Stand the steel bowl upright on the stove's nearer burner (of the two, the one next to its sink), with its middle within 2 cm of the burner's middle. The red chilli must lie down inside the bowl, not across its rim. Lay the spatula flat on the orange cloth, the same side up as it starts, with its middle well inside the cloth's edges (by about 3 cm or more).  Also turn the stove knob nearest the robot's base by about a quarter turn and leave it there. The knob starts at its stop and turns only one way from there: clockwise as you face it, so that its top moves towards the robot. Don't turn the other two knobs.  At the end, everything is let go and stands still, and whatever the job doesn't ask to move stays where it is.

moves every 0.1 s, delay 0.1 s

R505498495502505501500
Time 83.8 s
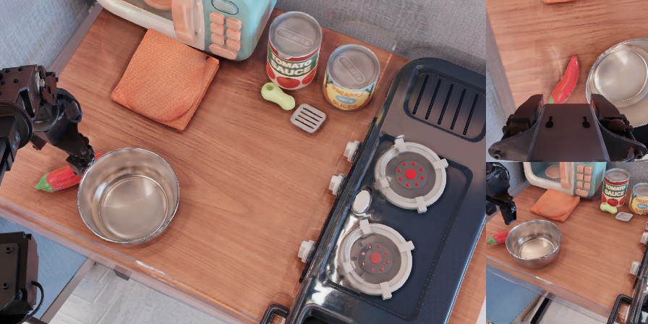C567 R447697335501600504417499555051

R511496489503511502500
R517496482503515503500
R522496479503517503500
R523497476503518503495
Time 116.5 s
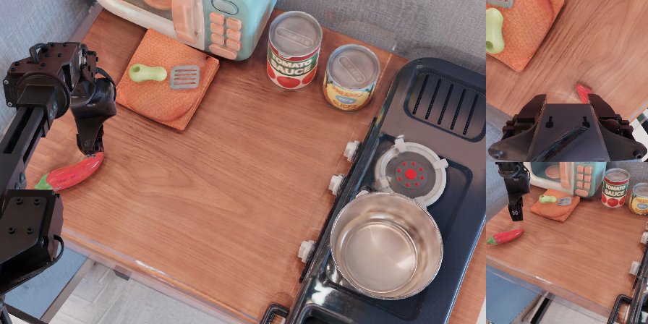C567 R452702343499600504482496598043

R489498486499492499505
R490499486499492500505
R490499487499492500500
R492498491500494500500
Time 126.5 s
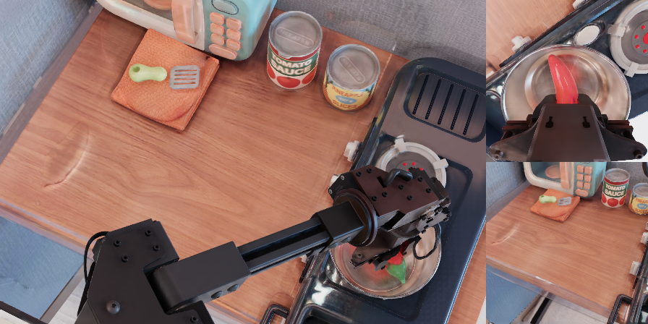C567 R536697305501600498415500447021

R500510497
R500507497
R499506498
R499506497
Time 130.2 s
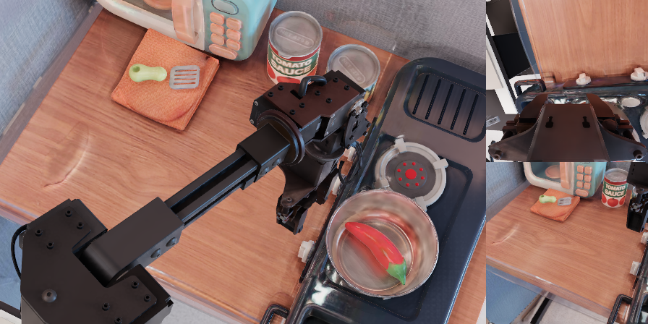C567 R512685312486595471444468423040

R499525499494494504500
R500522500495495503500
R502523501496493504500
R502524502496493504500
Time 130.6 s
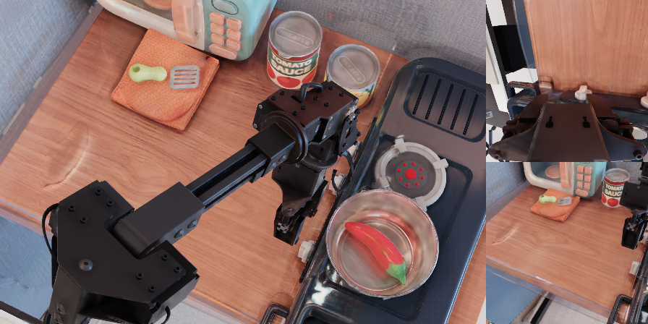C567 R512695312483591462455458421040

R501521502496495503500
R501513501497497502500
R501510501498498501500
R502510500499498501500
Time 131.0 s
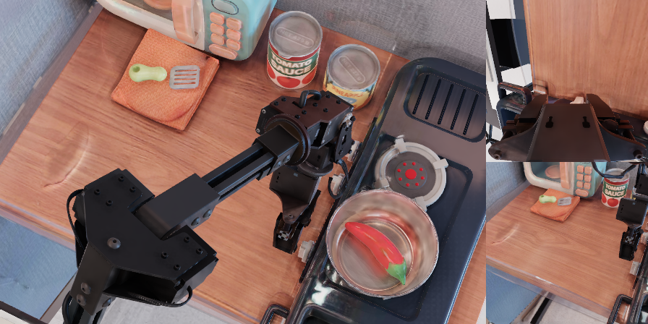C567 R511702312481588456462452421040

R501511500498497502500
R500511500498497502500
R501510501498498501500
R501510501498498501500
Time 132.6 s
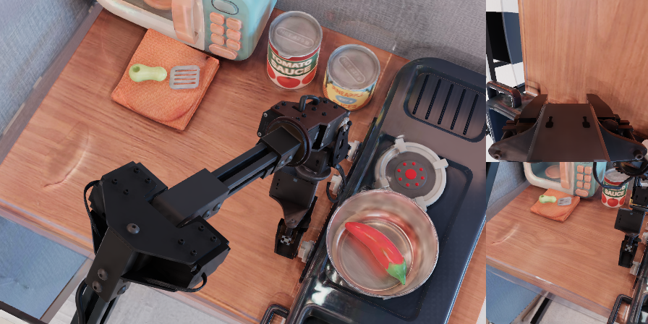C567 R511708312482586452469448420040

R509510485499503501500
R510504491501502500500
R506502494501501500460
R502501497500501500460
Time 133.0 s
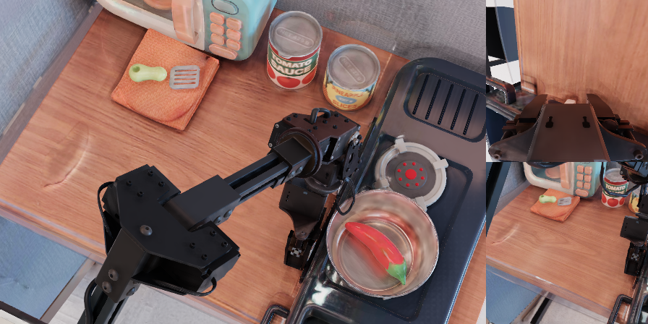C567 R514710310481586452469449420026

R502501496499502500474
R502500496500501500474
R502501496500501500474
R500499497505502498490
R499496497510503497490
R500497498514503494490
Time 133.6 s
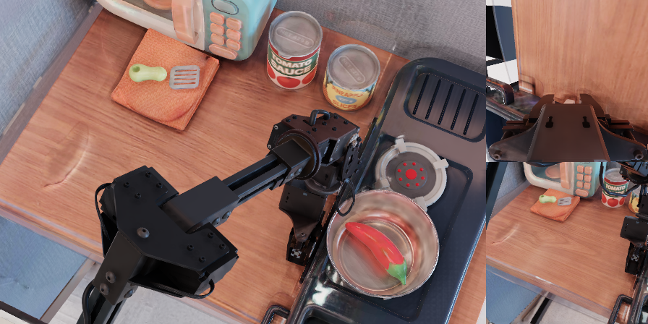C567 R514710310483588456468452418026

R501498497516502493490
R501499497517502493490
R500499497517502493490
R501498497518502493490
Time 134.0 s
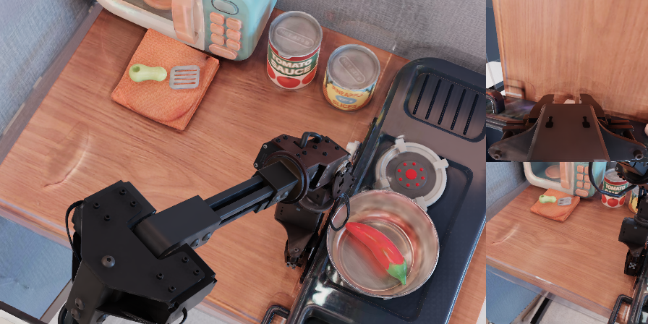C567 R514710310491597477464475410026

R502498497518502492490
R501498497517501492490
R501498497517501492490
R501499496517501493490
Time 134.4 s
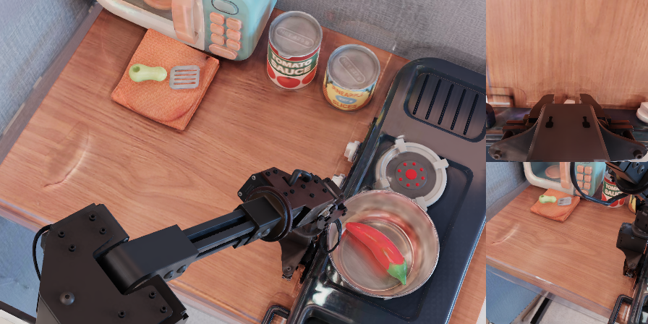C567 R514710310501600503461503408026

R501499496516501493490
R502498496512501494490
R501499497509500495490
R501499497505500497514
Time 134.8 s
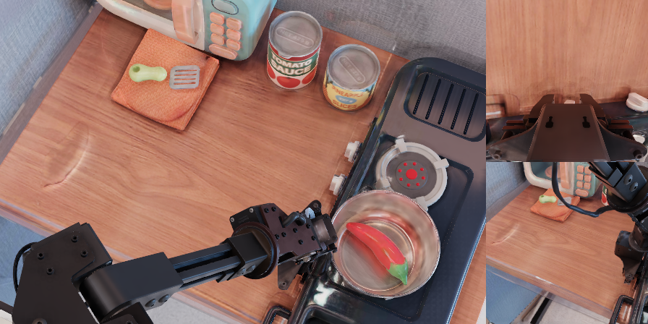C567 R515710310509596525461526412026

R500500496501500499511
R500500497500500500508
R500500497
R500500497
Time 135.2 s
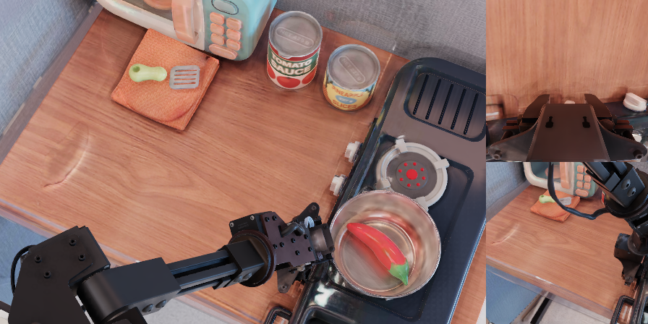C567 R515710310510596527464529412036

R500500497
R499502500495500503510
R498503503491499505510
R498502503488500506505
R500500501486501506500
R500500501485500506500
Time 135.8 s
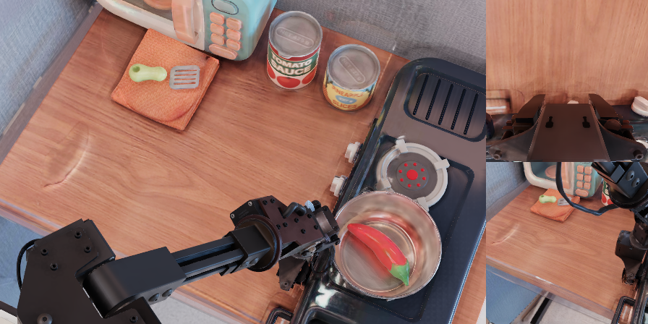C567 R514711309505599513463514408045

R499501501485500507500
R500501501485500507500
R499500500485501507500
R499501500485501506500
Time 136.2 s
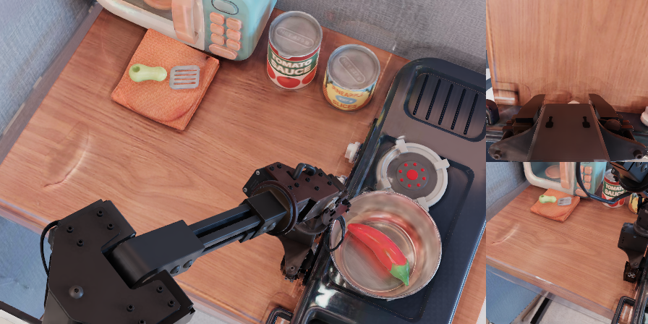C567 R514710309495599488464487408045

R500501501485501506500
R499501501484500507500
R499501500484501506500
R499502500488501505494
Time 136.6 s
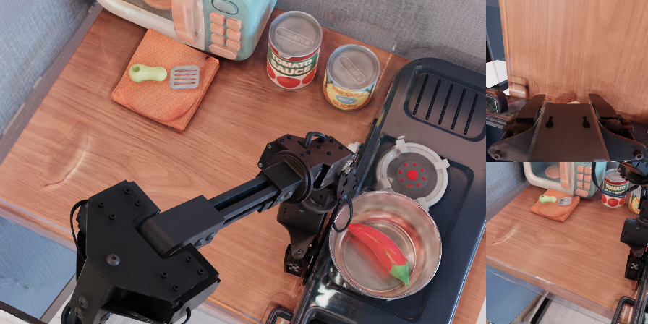C567 R515710309487593466466463414045

R499502501491501504494
R499501500495501502460
R499500500499501500460
R499500500499501500474
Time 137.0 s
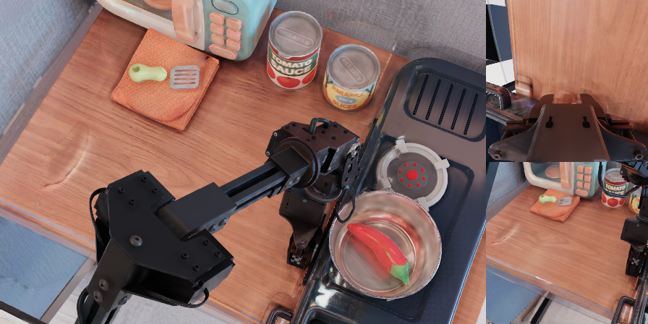C567 R514711309484590459468456416026

R499500500499501500474
R499499500500501500474
R500499497505502498490
R501497496510503497490
R501498496514503495490
R500499498515502494490
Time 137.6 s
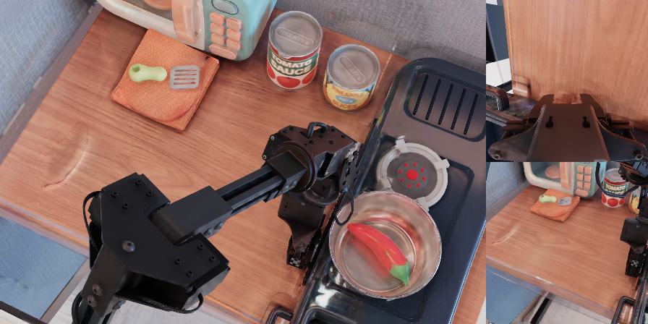C567 R514711309487593465466463413026

R500498498516502493490
R500498499516503493490
R500499498515503494490
R500499498515503494490
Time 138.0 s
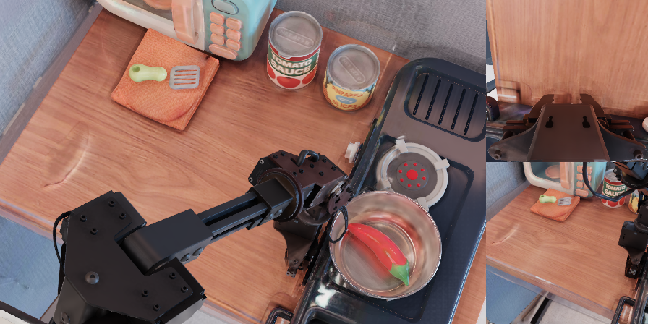C567 R515711310496599490464490407026

R500498498516503493490
R500498498515503493490
R500499497515503494490
R500499497515503494490
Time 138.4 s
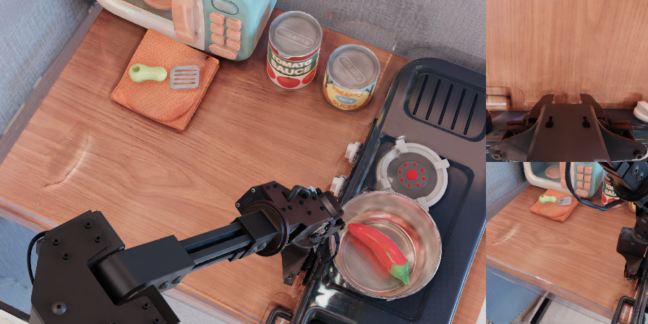C567 R515711310504599511464511407026

R500498498512503495490
R500499497509503496490
R500499497505502498514
R500499497501502500511
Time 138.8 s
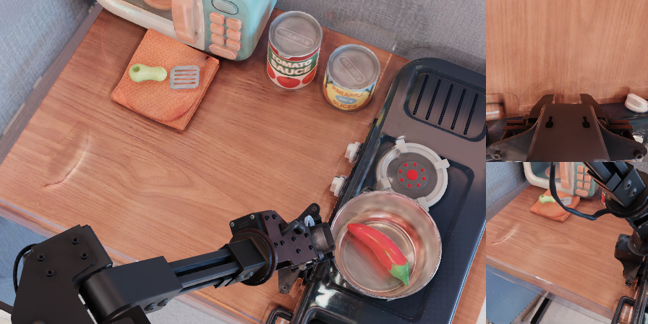C567 R515711310511596526464528411027

R500499497500502501508
R500499498
R500499498
R500499498
R489495503499501501509
R477492509497499503509
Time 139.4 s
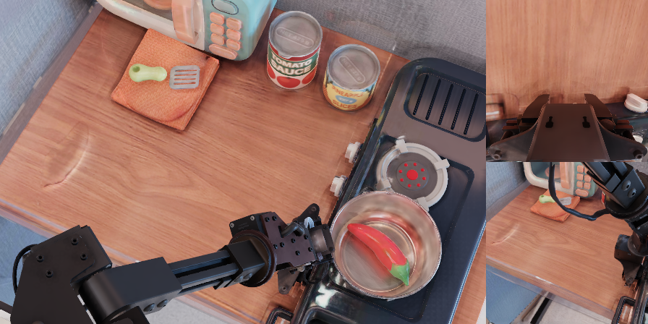C567 R515711310511596526463528411038

R484493506498499502505
R490482510496499502500
R493470511492501502500
R493468514493500501500
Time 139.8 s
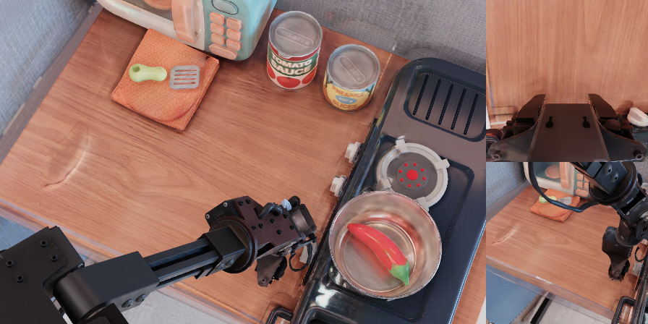C567 R508707311506598518462519409044

R492471513494499501500
R494484507496500501500
R498492503
R500497500
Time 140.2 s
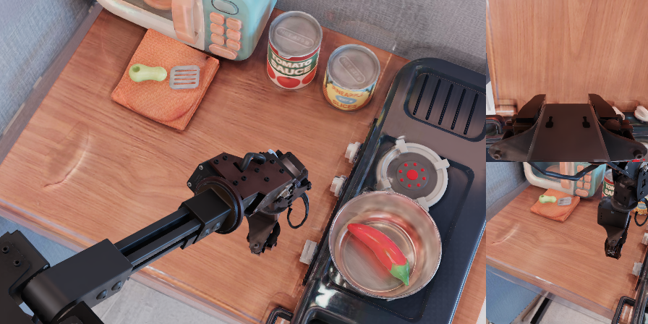C567 R506699315504599510464511408044

R500497500
R500497499
R500497499
R500497500
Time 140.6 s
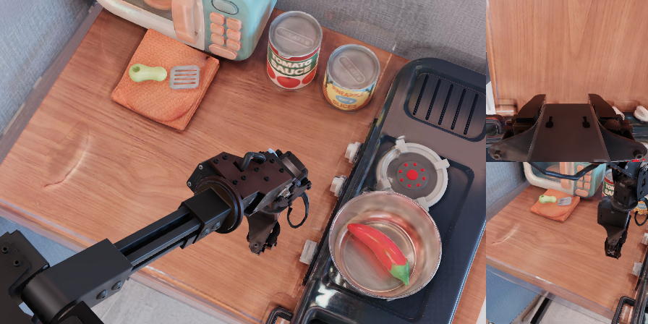C567 R506699315505599511464511408044

R499498500
R500498499
R500497499
R500497500
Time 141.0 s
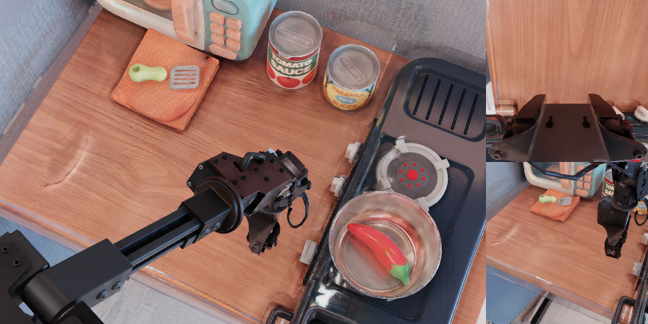C567 R506699315504599510464511408044

R500497500
R499498500
R500497500
R500497499
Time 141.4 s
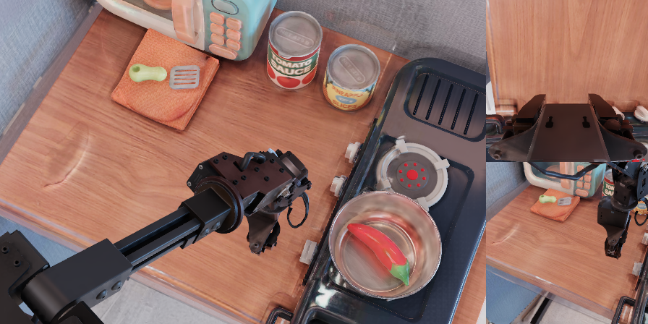C567 R506699315504599510464511408044

R500498499
R500497500
R500497500
R500498499
R499498499
R500497500
R500497499
R499498499
done
